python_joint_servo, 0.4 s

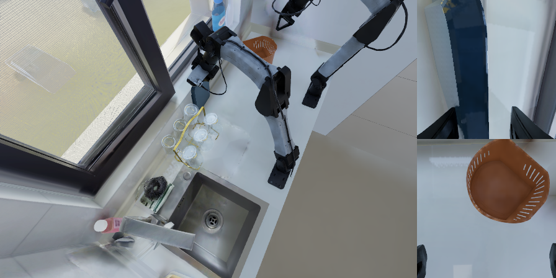R joints -12 78 97 -85 -5 -11, 270 -274 293, 42 0 -91, -1 -100 -1, 98. L joints -19 123 129 -69 -9 -108, 489 92 209, 47 1 -88, 88 2 47, 42. Camera 124 560 818, 27 -33 -91, -87 -49 -8
right.servo_j([-0.217, 1.355, 1.690, -1.483, -0.090, -0.185])
right.gripper.move(0.098)
left.servo_j([-0.323, 2.145, 2.245, -1.211, -0.153, -1.881])
left.gripper.move(0.042)

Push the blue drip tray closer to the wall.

left.servo_j([-0.318, 2.171, 2.237, -1.122, -0.164, -1.847])
left.gripper.move(0.043)
